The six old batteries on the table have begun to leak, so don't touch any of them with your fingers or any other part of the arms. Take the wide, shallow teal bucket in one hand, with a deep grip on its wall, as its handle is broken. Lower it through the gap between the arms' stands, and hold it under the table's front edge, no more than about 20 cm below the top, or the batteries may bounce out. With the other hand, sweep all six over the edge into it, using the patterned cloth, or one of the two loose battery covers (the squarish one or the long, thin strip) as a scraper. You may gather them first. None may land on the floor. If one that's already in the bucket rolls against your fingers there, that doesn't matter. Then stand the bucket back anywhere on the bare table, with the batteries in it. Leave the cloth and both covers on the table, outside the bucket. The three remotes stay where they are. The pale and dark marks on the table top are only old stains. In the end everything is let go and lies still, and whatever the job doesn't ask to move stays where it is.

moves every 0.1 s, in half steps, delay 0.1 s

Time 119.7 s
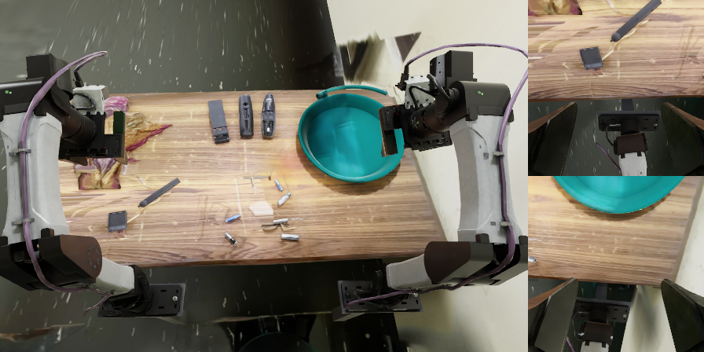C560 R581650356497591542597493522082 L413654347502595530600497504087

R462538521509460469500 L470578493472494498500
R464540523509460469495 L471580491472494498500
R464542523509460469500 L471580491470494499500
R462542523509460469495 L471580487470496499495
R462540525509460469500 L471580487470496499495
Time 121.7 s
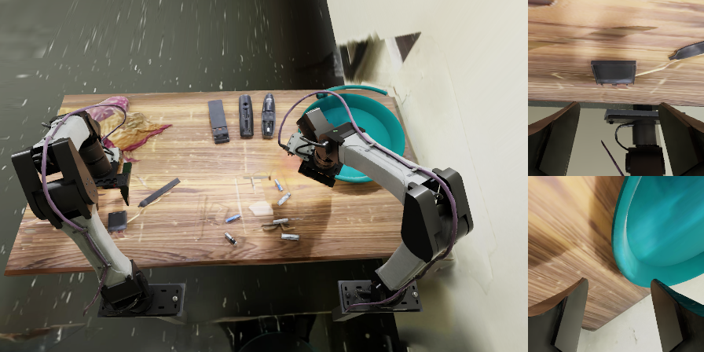C560 R554693367514592537542461582065 L397706342507596472598498519081

R517522511501502490500 L500500480488498497500
R517520511499502488500 L502498482488498497500
R519522510499502488500 L502496482488498497500
R519524510499502488500 L502496480488498497500
R519520510499502490500 L502496480488498497500
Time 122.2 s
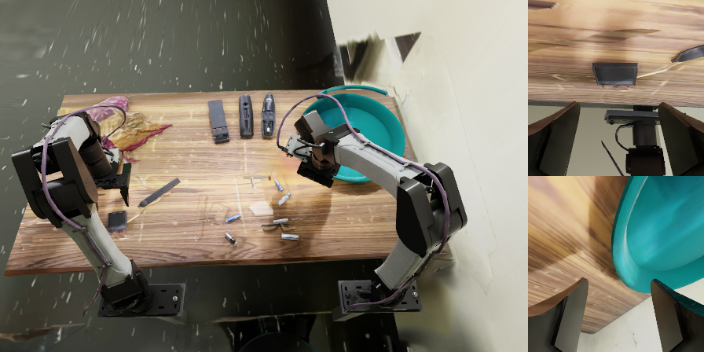C560 R554696368516592537541460582065 L397706342507596471598498519081

R520516506499502490500 L502496482488498497500
R518512504499502490500 L504494482490498497500
R518508502499500490500 L505492486492498499500
R518508502499500492500 L503490492
R516508499499502492500 L502492496
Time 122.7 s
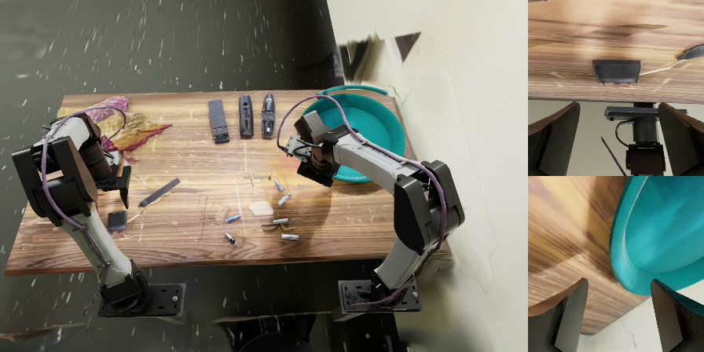C560 R554697369516591537541459582065 L397706340508594467598498520081

R516508499499502492500 L502494500
R514508499499502492500
R510506499499500494500
R508502501
R504500500
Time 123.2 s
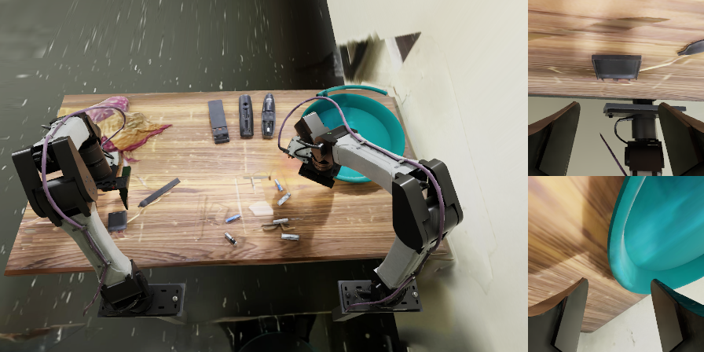C560 R556698369520591536540458582065 L397706340508594466598499521081

hold
hold
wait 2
R500510504500500500492 L498508502
R503522510500500500492 L498516500
R507540517500500500489 L498532500
